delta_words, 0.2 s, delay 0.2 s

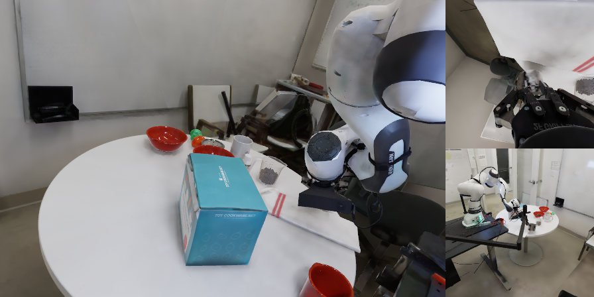R 434 412 727, 49 65 59, -87 29 40, 36. Camera 504, 10 42 90, 97 -22 0

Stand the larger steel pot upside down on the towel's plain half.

R right 6 up 11 near 4 tipnear 7 ccw 14 tipright 17 close 36
